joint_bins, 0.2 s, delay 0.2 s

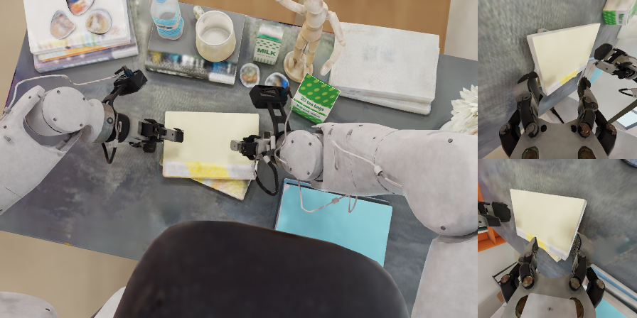R joints 29 -94 -70 -101 86 -11 -4, 366 21 72, 16 54 -83, 28 -83 -49, 71. L joints 76 -40 -65 -99 -8 16 -62, 345 192 79, 10 -66 -75, 11 -74 67, 71. Camera 185 7 1025, 15 3 -99, 19 -98 0

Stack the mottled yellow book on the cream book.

126 127 129 131 128 128 128 116 127 126 130 128 130 129 129 116
